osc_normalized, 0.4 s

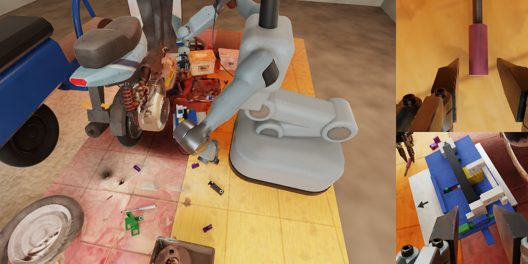R 439 -189 338, -15 71 -69, 98 0 -20, 31. L 132 189 13, -10 -39 -91, -97 26 0, 32. Camera 63 880 1126, 16 -63 -76, -97 -25 0

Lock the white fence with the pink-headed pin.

[0.000, 0.000, 0.000, 0.000, 0.000, 0.000, 0.39, 0.000, 0.000, 0.000, 0.000, 0.000, 0.000, 1.00]
